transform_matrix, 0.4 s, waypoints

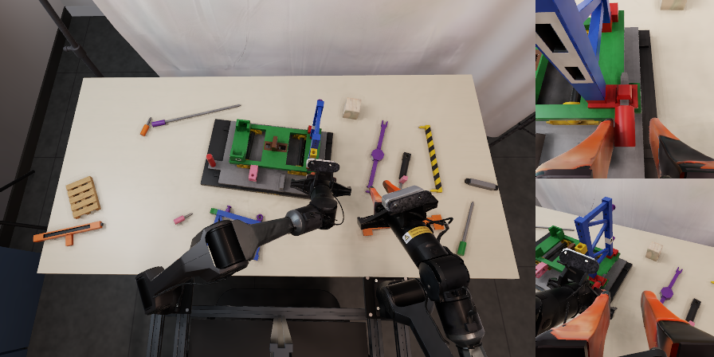R 219 -229 290, 83 24 -50, 29 -96 3, 30. L 324 -124 77, 66 -8 -74, -13 -99 -1, 29. Camera 2 -3 980, 33 3 -94, 2 -100 -3
right matrix: 0.470 0.294 0.832 0.219 0.175 -0.955 0.238 -0.229 0.865 0.034 -0.500 0.290; gripper: 0.030
left matrix: 0.738 -0.128 0.662 0.324 -0.100 -0.992 -0.081 -0.124 0.667 -0.007 -0.745 0.077; gripper: 0.029

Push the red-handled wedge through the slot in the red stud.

right matrix: 0.470 0.294 0.832 0.219 0.175 -0.955 0.238 -0.229 0.865 0.033 -0.500 0.290
left matrix: 0.737 -0.129 0.663 0.313 -0.100 -0.992 -0.082 -0.124 0.668 -0.006 -0.744 0.089; gripper: 0.030
